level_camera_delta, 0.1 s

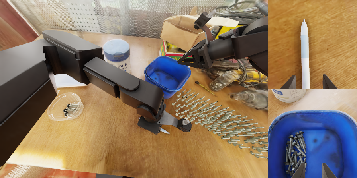R 191 220 267, -50 75 44, 67 0 74, 20. L 86 360 55, 25 95 -20, -45 -6 -89, 30. Base. Camera 410, 1 85 52, 100 -1 0

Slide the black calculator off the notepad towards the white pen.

R500500500500500500499 L495460509496501494501
